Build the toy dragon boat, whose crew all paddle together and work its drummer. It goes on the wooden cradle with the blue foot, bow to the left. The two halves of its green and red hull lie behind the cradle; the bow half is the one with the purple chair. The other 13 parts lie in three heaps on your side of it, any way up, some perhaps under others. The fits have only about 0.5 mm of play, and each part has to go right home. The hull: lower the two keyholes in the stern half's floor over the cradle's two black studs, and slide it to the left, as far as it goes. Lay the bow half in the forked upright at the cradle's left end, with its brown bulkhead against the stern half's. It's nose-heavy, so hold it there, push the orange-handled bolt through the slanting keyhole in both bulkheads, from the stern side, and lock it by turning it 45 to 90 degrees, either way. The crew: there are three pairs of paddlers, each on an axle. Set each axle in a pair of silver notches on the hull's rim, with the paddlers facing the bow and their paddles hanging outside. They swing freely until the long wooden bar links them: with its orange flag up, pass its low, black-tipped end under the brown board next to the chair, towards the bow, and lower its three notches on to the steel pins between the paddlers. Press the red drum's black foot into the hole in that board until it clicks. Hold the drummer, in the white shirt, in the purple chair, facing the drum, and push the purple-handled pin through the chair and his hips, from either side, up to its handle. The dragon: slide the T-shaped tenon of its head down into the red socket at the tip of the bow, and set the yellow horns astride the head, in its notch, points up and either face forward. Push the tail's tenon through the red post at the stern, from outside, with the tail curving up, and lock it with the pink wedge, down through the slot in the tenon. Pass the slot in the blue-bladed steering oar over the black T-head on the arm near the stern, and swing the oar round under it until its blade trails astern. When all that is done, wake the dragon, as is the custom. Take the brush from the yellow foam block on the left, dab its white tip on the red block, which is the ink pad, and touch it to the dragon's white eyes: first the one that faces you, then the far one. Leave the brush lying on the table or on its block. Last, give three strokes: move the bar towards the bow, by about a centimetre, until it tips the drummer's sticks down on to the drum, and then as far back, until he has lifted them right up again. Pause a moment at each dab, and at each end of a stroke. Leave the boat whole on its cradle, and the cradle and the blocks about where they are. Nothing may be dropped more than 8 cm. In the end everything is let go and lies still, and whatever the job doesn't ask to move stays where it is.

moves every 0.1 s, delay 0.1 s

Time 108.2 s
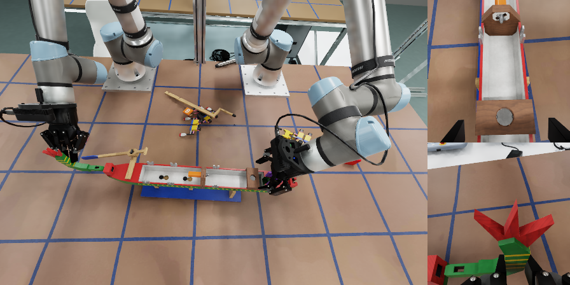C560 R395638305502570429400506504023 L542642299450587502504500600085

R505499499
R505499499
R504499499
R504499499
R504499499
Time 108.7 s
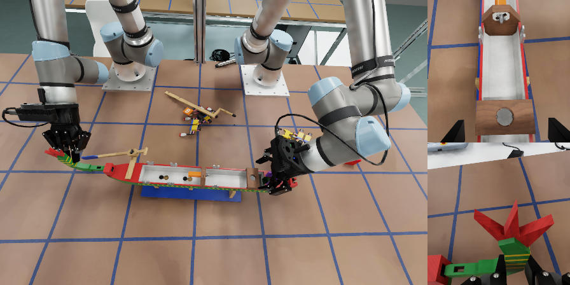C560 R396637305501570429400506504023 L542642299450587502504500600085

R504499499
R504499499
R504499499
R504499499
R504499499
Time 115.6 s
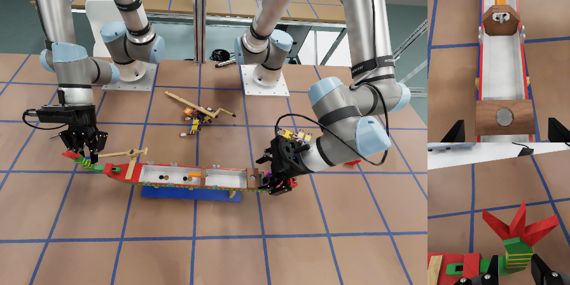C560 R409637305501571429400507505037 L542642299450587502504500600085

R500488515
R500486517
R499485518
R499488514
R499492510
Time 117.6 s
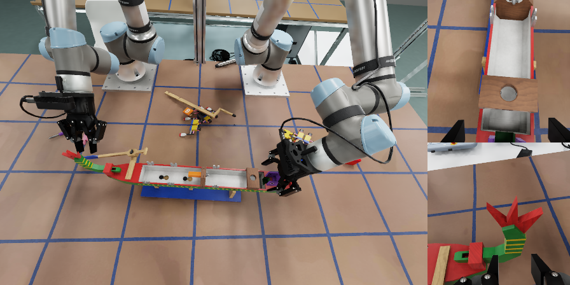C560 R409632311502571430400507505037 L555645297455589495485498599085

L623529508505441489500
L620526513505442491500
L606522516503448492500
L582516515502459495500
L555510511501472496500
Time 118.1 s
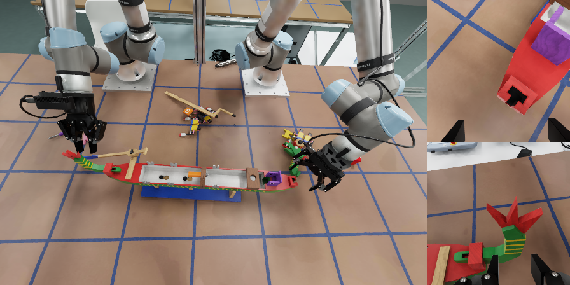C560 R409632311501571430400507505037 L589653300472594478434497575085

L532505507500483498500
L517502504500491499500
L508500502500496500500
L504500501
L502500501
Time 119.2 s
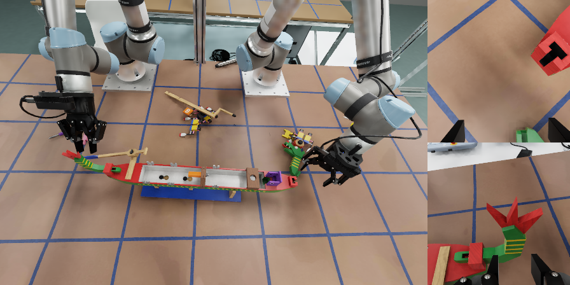C560 R409632311501571430400507505037 L597655303477594476423498564085

L515526605516477496500
L511521585513482497500
L506514557509488498500
L503508532505493499500
L501504516502497499500
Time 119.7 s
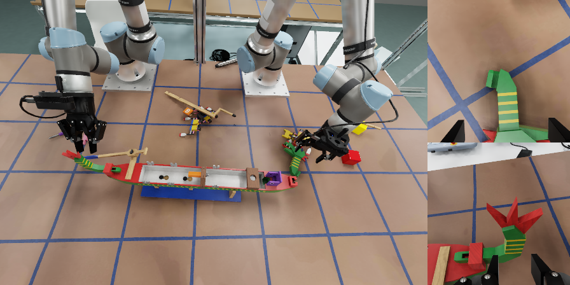C560 R409632311501571430400507505037 L601661328484598485412493547085

L500502507
L500501503
hold
hold
hold
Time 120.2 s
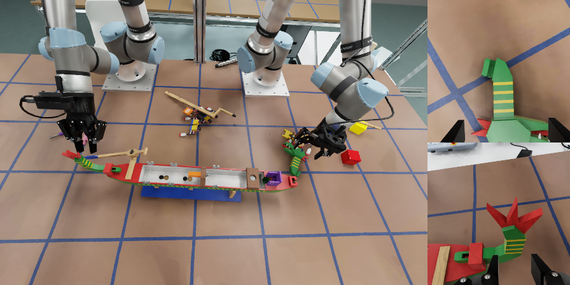C560 R409632311501571430400507505037 L601662331485598486411493546085

hold
L499506498500500500465
L498512497500500500465
L497518497500500499465
L497516498
L496518498501500499477
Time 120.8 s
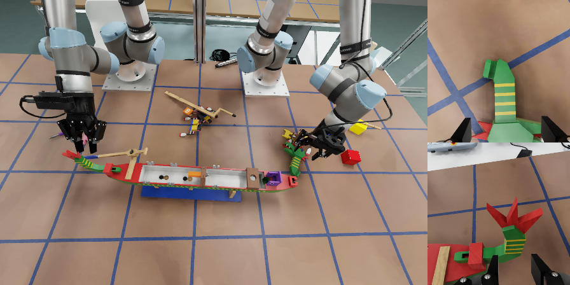C560 R409632311501571430400507505037 L601664330485598485411494546059

L496519498501500499491
L496521498
L496523497
L496524497
L496523497
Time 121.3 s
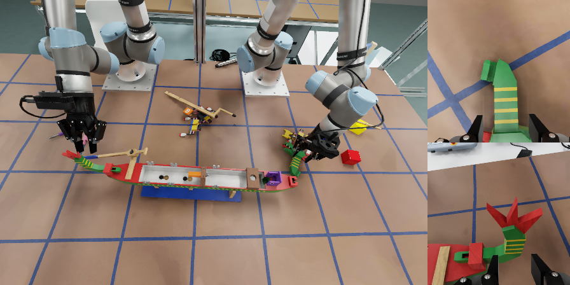C560 R409632311501571430400507505037 L600670329486598486411494546050

L497518498
L497514499
L498510500
L498506500
L499504500500500500460
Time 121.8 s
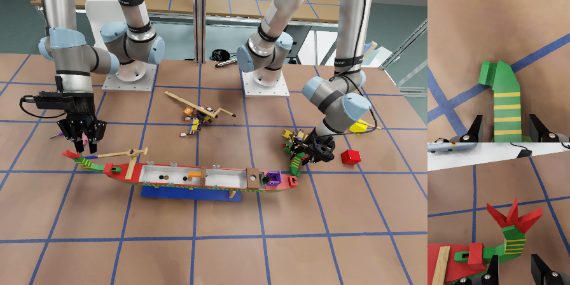C560 R409632311501571430400507505037 L600674328487598486411494546050

L499502500500500500460
L499502500500500500460
hold
L499501501500500500461
L499501501500500501471
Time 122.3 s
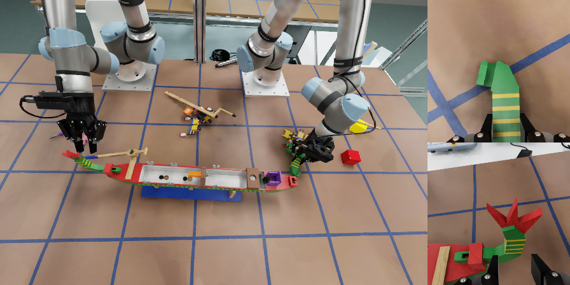C560 R409632311501571430400507505037 L600675328487598486411495546028

L499501501500500501471
L499501501500500501471
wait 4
L499499501
L499497501
L499491501
L499485501
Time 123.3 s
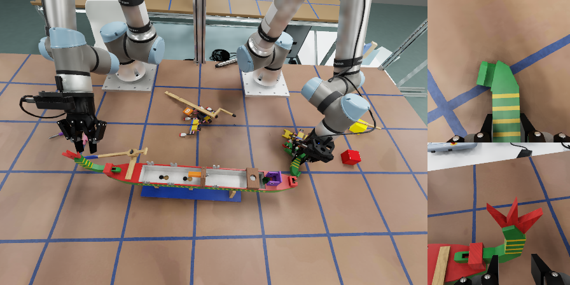C560 R409632311501571430400507505037 L599675328486598485411494545028

L500479500
L501476499
L501474499
L501473499
L501474499
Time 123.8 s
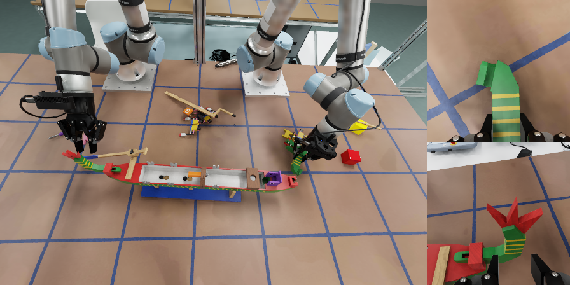C560 R409632311501571430400507505037 L599669329486598486411494545028

L501480499
L501486499
L501491499
L501495499
L501497499
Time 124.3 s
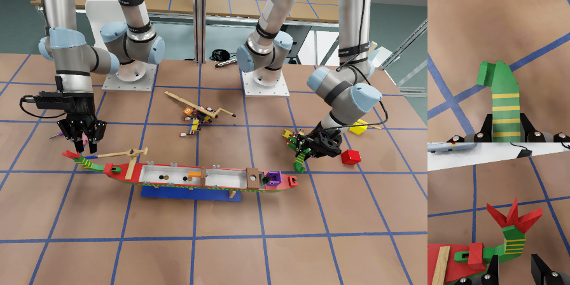C560 R409632311501571430400507505037 L599664329486598486411494545028

hold
hold
hold
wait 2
L499500499499502498490
L496496495495508495490
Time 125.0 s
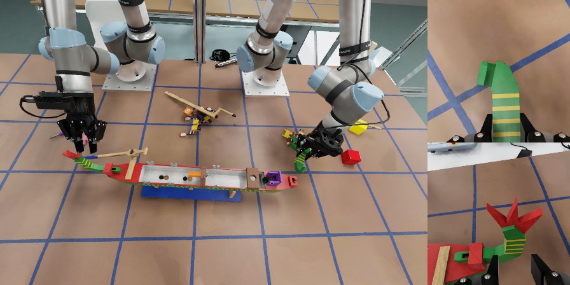C560 R409632311501571430400507505037 L599664328486598485411494546028

L491490489489517491490
L484482483483526485490
L477471478477535479490
L470461476472542473490
L464452476469546469490
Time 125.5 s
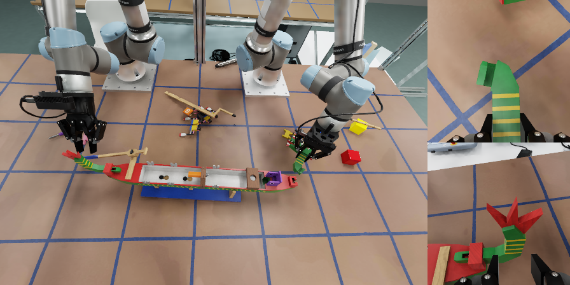C560 R409632311501571430400507505037 L596659323494596472425514564028

L460445479468547466490
L458441484469545465490
L459442490472540466490
L463448495476534470490
L471459499482525477490
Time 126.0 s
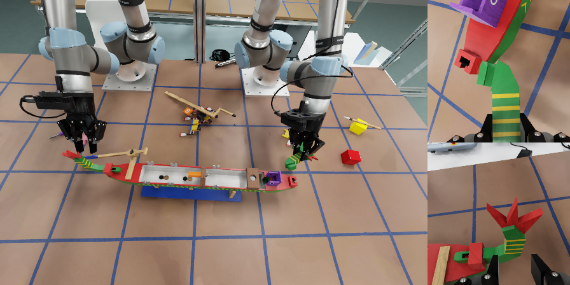C560 R409632311501571430400507505037 L584642318506582443472556578028

L480473501488516485490
L488484501493509491490
L494492501496505496490
L497496501498502498490
L498498501
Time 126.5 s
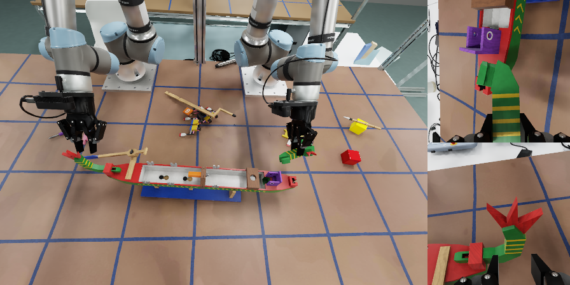C560 R409632311501571430400507505037 L580636318507575434490567574028

hold
hold
hold
hold
hold
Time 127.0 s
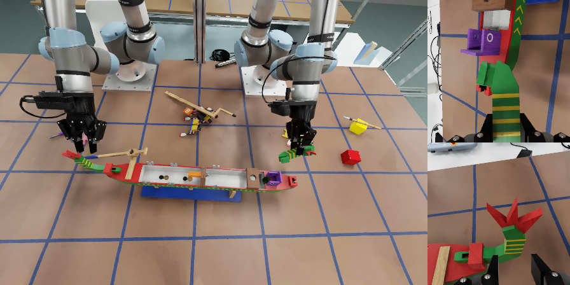C560 R409632311501571430400507505037 L579635318507574433491567574028

L501500499500501499490
L501499495499503498490
L502498490497507495490
L503496483495512492490
L505494476492516488490
L506493471489521484490
L508491467487524480490
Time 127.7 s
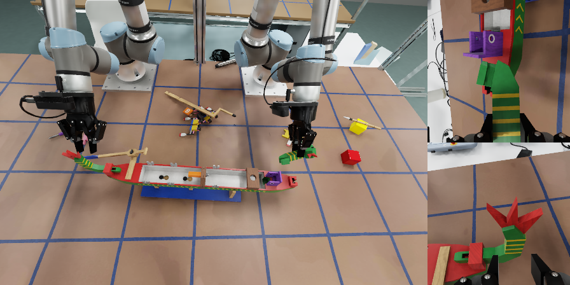C560 R409632311501571430400507505037 L579635314506571430502570572028

L508490465485527476490
L509489465483529472490
L509489465481530468490
L510488467480530465490
L510489471479530462490
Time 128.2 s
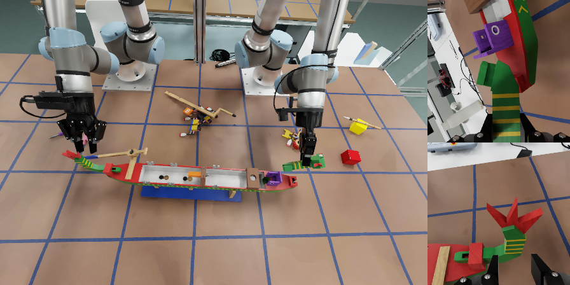C560 R409632311501571430400507505037 L582631303500557418543574551028

L509489475479529461490
L508490479479527460490
L507491483479525460490
L506493487480522460490
L505495491481519462490
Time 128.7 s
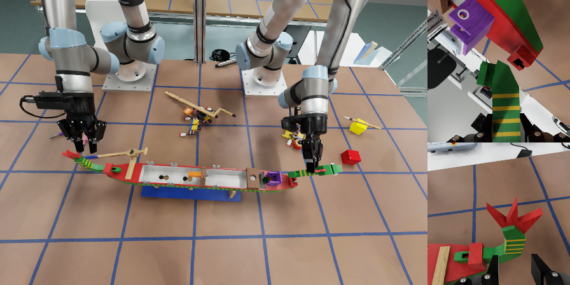C560 R409632311501571430400507505037 L584628296494538408581556518028

L504496494483517465490
L503497497485514470490
L502498498488511475490
L501499499491508482490
L501500500495505488490
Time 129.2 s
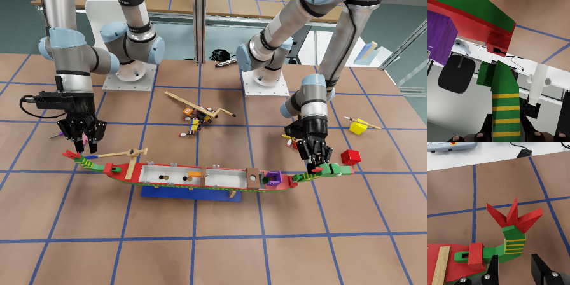C560 R409632311501571430400507505037 L585627295490526404596529498028

L501500500497502493490
L501500500499501497490
hold
hold
hold
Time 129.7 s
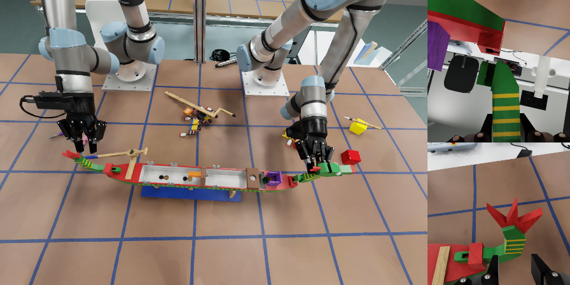C560 R409632311501571430400507505037 L585627295489524403597523495028

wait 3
L500502500
L500503500
L500504500
L500504500
L499504500
L499504500499501500490
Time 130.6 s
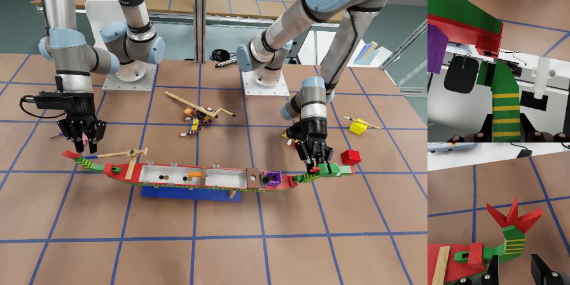C560 R409632311501571430400507505037 L585628295489524404597523495028

L499504500
L499503500
L500503501
L500503501
L500503501
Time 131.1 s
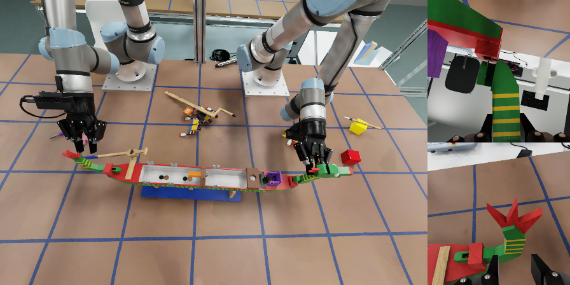C560 R409632311501571430400507505037 L585629295488524404597523494028

L500504500
L499504500
L499503500
hold
hold
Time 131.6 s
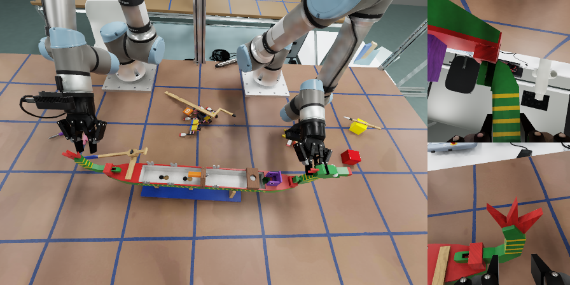C560 R409632311501571430400507505037 L585630295488523403597523494028

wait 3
L500500500
L500501500
L500502500
L500503500
L500504500
L500505500500500499490
